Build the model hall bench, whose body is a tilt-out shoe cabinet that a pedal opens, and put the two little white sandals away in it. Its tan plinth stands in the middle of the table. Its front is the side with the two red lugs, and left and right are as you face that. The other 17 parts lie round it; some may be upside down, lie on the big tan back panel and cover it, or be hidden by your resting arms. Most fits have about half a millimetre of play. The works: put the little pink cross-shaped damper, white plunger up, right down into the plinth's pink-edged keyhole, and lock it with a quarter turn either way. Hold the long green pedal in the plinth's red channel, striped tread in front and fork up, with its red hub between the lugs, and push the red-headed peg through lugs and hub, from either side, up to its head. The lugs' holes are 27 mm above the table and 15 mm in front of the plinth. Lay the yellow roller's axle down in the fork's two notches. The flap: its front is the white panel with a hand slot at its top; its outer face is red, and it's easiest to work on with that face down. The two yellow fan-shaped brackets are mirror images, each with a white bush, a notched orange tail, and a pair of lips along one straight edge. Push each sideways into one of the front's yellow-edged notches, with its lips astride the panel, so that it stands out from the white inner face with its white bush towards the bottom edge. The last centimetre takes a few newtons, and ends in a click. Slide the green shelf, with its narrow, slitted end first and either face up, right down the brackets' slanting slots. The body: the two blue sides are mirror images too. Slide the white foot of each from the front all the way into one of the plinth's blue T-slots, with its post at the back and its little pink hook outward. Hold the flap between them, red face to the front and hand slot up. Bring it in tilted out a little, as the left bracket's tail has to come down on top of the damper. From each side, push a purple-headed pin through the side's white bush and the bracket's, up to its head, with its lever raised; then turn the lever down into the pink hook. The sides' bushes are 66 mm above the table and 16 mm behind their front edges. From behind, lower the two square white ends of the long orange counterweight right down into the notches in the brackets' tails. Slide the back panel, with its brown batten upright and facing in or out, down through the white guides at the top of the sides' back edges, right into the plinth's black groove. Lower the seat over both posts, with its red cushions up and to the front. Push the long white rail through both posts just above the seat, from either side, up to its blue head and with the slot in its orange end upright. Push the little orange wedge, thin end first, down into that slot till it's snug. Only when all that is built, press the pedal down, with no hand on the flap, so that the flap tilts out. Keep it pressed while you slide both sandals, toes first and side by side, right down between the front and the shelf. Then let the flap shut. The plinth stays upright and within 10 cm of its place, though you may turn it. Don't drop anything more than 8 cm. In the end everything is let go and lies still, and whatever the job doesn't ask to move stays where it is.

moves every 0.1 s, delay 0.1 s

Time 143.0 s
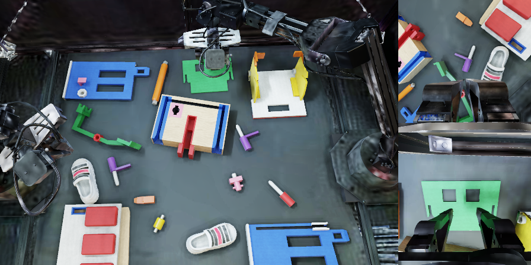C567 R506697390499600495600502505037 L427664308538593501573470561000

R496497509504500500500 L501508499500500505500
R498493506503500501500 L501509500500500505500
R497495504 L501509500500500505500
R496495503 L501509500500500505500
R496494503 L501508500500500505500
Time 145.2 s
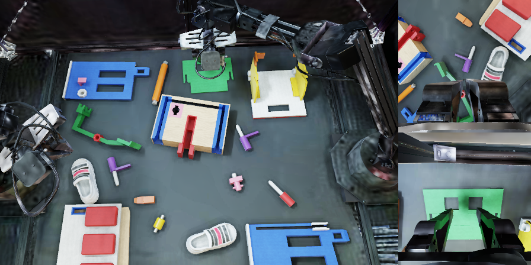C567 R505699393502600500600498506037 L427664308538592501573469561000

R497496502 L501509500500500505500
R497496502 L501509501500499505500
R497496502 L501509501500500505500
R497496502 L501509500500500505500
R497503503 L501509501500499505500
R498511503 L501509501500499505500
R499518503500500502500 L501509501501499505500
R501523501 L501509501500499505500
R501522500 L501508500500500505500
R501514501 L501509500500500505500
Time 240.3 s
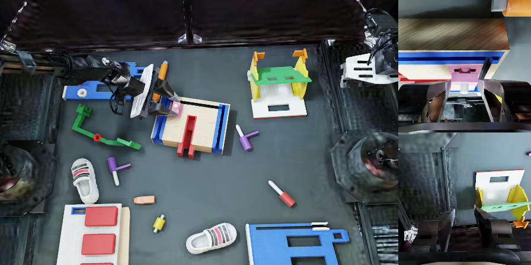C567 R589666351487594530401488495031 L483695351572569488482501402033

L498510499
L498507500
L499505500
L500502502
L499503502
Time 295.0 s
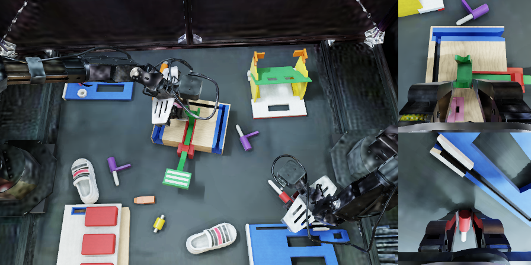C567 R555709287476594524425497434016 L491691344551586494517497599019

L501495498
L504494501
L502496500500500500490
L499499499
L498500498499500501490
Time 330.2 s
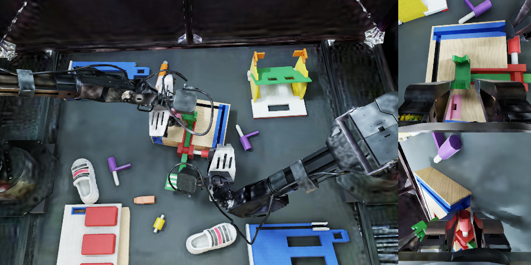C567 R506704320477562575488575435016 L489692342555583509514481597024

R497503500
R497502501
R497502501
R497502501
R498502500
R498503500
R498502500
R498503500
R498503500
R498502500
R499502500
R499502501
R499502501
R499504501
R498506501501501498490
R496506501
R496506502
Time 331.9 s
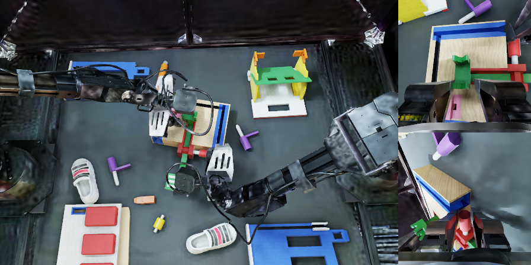C567 R505704320477562575487575435016 L489692342555583509514481597024

R497507501
R496507502
R498507502
R498507502
R498505501499499499490
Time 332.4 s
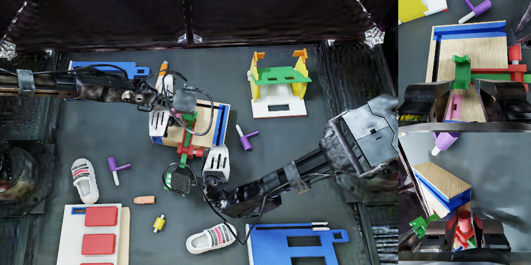C567 R503704320478561576487575435016 L489692342555583509514481597024

R499503502
R499502502
R500503501
R500503502
R500503501
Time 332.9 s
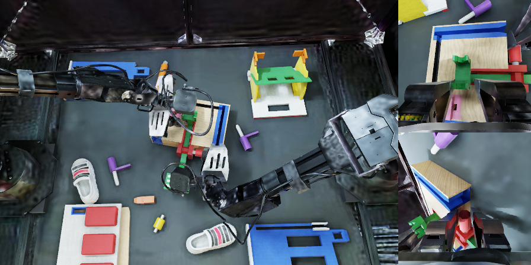C567 R502704321477562575487575435016 L489692342555583509514481597024

R500503500
R501503501
R501502500
R501503500
R501503500
R501503501
R501503501
R502504501
R501503501
R501503501
R501503500
R501503500
R502503500
R501502500
R501502501
R502503500
R501503500
R502502500
R502503501 L501498501
R501503500
R502502501
R501504501
R500506500
R498506500500501499490
R497505501
R498505500
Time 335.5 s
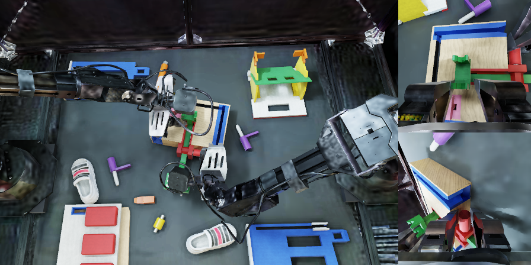C567 R501704321477562575487575435016 L489692342555583508514481597024

R500505501500502498490
R500503500
R499501501500500500490
hold
R499502500
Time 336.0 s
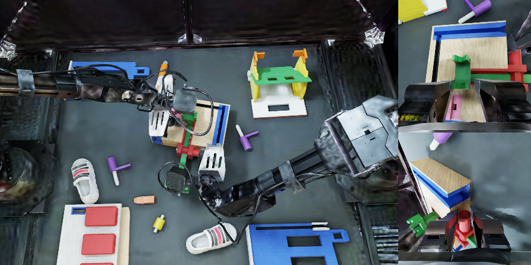C567 R500704321478562576487575435016 L489692342555583508514481597024

R500503500
R499502500
R500502501
hold
R500502501
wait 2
R499499500500500501514 L500501500500500500514
R499497501500500501509 L500502500500500500514
R499497501500500501506 L500502500500500500508
R501498500
R502499502
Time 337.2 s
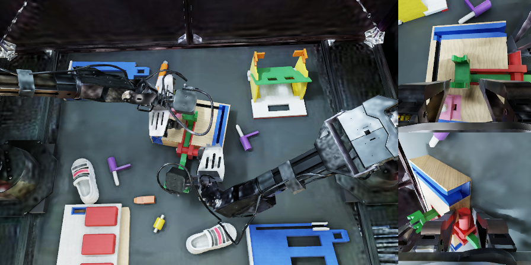C567 R500704320477562575488575435025 L489692342555583508514481597037

R502499500
R502499501
R502499500 L500502500
R502499501
R502499500
R502499500
R502499500 L499502499
R502499501
R502499501
hold
hold
R502501501
hold
L499502500
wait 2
R501498497500500500515 L496499500
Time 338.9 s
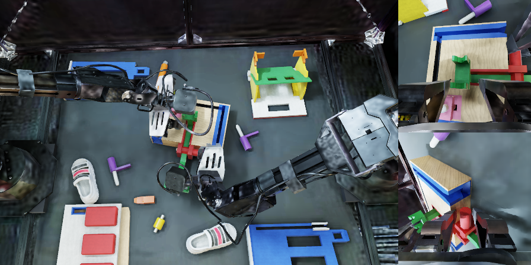C567 R500704320477562575487575435025 L489692342555583509514481597037

R502497492500500499515 L493497500499499501500
R507492486499500499510 L487490497499501502500
R510487481498499499500 L484481496500503501500
R520481465491498499500 L478477489502511503500
R528479450485496500500 L473478483503519506500
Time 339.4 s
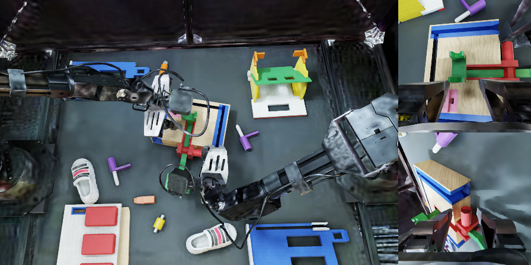C567 R502701318478563575485574434039 L487690340554584507516482597037

R540480441479495500500 L471485470502527508500
R549483438475495499500 L472492461502533510500
R556488437473494498500 L477499456499536510500
R558491437472494497500 L481504454497538510500
R560494438472493496500 L484505455495538509500
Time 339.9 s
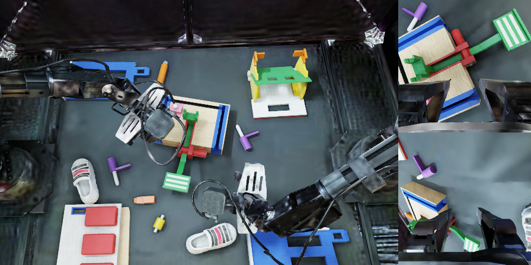C567 R523691293476585547489545412040 L475685326540591487563484576037

R561496438473493495500 L486506457494538508500
R562499438474492493500 L487508457492538507500
R562502438475491492500 L488510458490537507500
R557509443478493490500 L489510459487537506500
R552514448482494488500 L490510459485536506500
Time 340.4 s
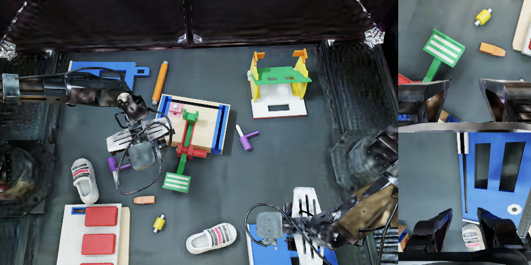C567 R549689267481598507498507400040 L469689308513591461596498527037

R537519464489496489500 L492511460484536505500
R525520476495497490500 L494512460482536504500
R510513487498499494500 L495512464481532503500
R501506494499499498500 L497511466481529503500
R499504496 L499507475485521502500
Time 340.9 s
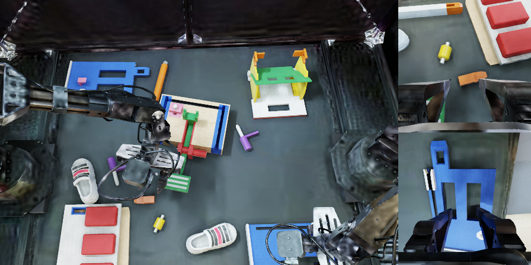C567 R562692256492599492500492400040 L466696292481579441596503473037

R498504496 L499504483489514502500
R499504497 L500500491494507501500
R499504496 L501499497497502500500
R499504496 L500498499
R500504497 L500498499
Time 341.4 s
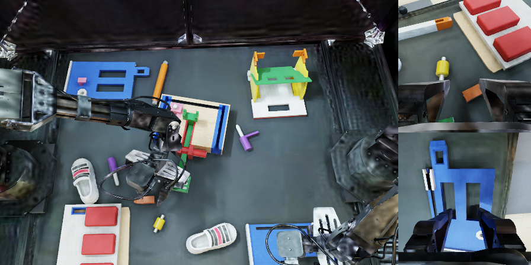C567 R562692256492599492500492400040 L466698287471572437591500458037

R499504497 L500497498
R499504496 L500497498
R499504496 L500497497
R499504496 L500497498
R499504496 L500497498
R499504496 L499497499
R499504497 L500497498
R499504496 L500497498
R499504497 L500498499
R499504497 L500497499
R499504498 L500498499
R499503497 L500498499
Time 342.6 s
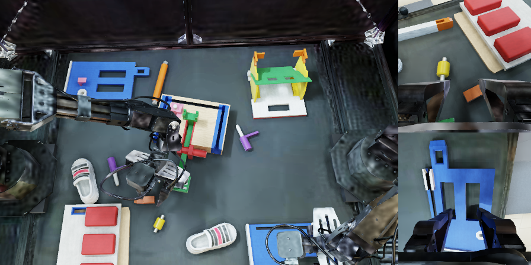C567 R561693256492599492500492400040 L466698287471572436591500459037

R499502497 L500497499
R499502498 L500497499
R499501498 L500498499
R499502498 L500498499
R499501497 L500498499
R499502498 L499498499
R499502498 L500497499
R499502498 L500498499
R500502498 L500497499
R498501497 L500497499
R499501498 L500498499
R500501498 L500497499
R500501498 L500498499
R500501498 L504499495499501500500
L508499491499502500500
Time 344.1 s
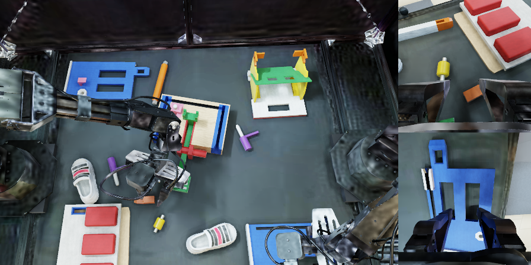C567 R561693255493599492501492400040 L466698287471572436591500459037

R500501498 L515504484
L522507478
L515504483
L508505485
L505507486
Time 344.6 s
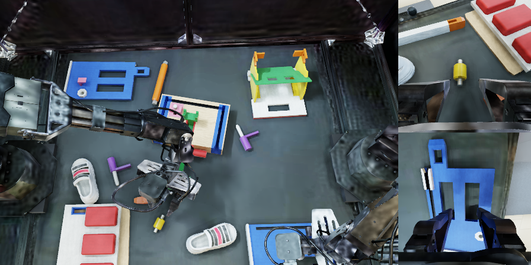C567 R561693255493599492501492400040 L472701281470571437590499457037

L500510485
L496510487
L492509489
L490509491
L491508492
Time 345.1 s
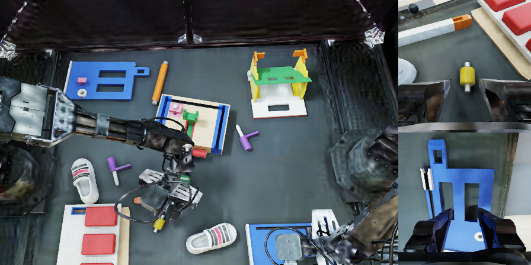C567 R561693255493599492501492400040 L473705276471572437590498457037

L492507493
L492505493
L493504494
L493504495
L496502497
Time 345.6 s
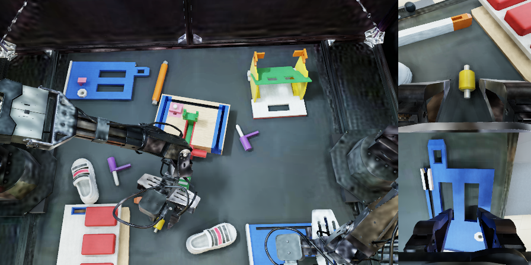C567 R561693255493599492501492400040 L472708274471572437590498457037

L498500500
L499499499
L499498500
hold
L499497499
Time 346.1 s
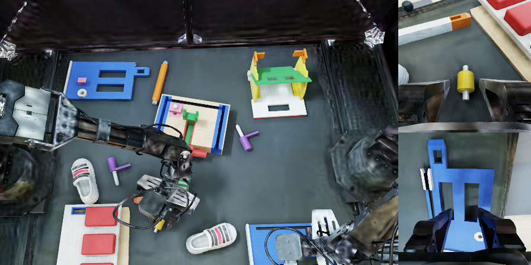C567 R561693255493599492501492400040 L472709274470571437590499457037

L500498500
L499498499
L500497499
L499498499
L499497499
L500497499
L499498499
L500497500
L500497499
L500497500
L500497500
L500497499
hold
L499498499
L500498499
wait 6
L501499500500499500463
L500499500500499500463
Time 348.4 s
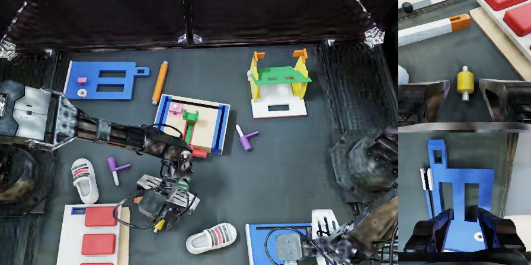C567 R561693255493599492501492400040 L471708274470571436590499457030

L500500500500499500477
L500500500500500500480
L499500500500500500480
L500499501500500499480
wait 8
L498494500
L496489500500499501490
L499478504501495500490
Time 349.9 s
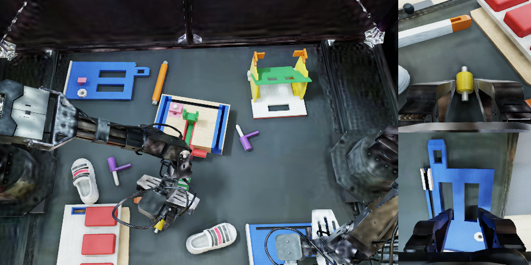C567 R561693255493599492501492400040 L471707274471571436590499457020

L501469508501491499490
L507464520503480497490
L511464530504471496490
L515468541504463496490
L517472547504460497490
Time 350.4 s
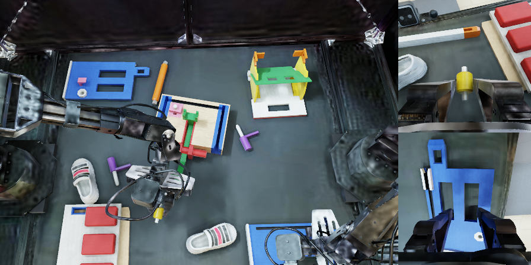C567 R561693255493599492501492400040 L473694280490575434598496482020

L519479551503458498490
L519481553501458497490
L519484556500458497490
L520485557499458498490
L520487559498458498490
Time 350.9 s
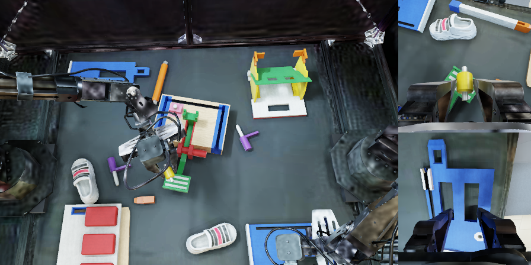C567 R561693255493599492501492400040 L481683303534576445590492543020

L520488560497458498490
L519495562495459498490
L520500564494459499490
L520504560493462499490
L520506555493466499490
